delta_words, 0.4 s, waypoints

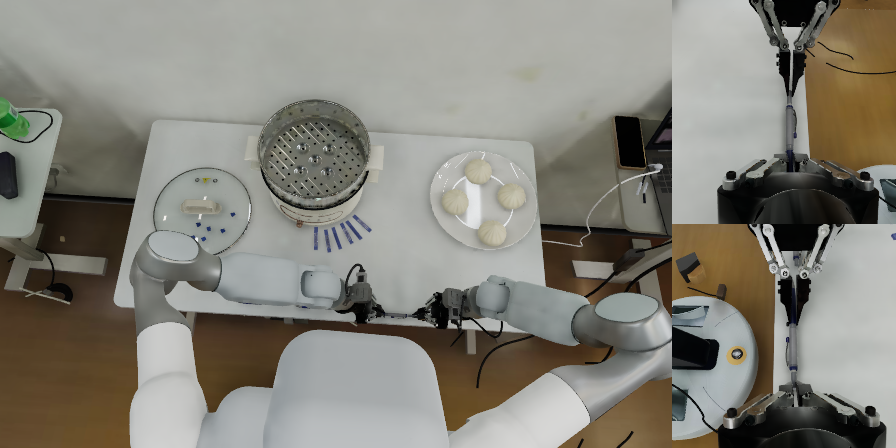R 233 1365 254, -50 86 3, 6 0 100, 5. L 144 1370 260, 57 82 -3, -6 0 -100, 8. Camera 1381, 1 93 35, 100 -1 0

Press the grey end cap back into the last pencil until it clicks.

R left 1 down 2 tipaway 0 close 5 L right 0 tipaway 0 close 8
